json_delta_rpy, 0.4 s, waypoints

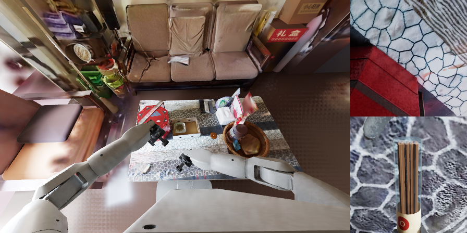R 309 -13 37, -1 -1 -100, 68 73 -1, 14. L 441 203 207, 0 1 -100, -76 65 1, 86. Base. Camera 158 59 997, 52 1 -86, -1 -100 -2

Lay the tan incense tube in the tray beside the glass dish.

{"right": {"position": {"x": 50.9, "y": -12.5, "z": 62.5}, "rotation": {"roll": 0.3, "pitch": -0.3, "yaw": -5.7}, "grip": 0.09}, "left": {"position": {"x": 0.0, "y": -0.2, "z": 0.0}, "rotation": {"roll": -0.2, "pitch": -0.3, "yaw": -0.2}}}
